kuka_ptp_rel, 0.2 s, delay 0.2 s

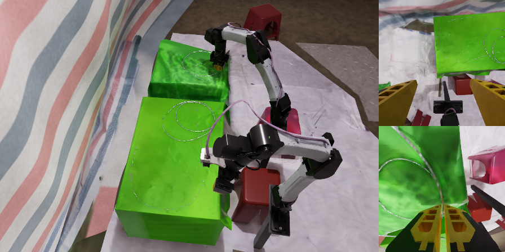R joints -41 135 117 -74 0 61, 338 -526 43, -3 3 -100, -98 21 3, 4. L joints 14 77 98 -84 7 10, 272 275 302, 45 -2 -89, 2 -100 3, 94. Camera 283 762 1192, 10 -60 -80, -99 -17 0

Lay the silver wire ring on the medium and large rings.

R: PTP_REL {A1 0.04, A2 -0.10, A3 -0.03, A4 0.01, A5 0.00, A6 0.04}
R: GRIP(0.0)
L: GRIP(94.4)
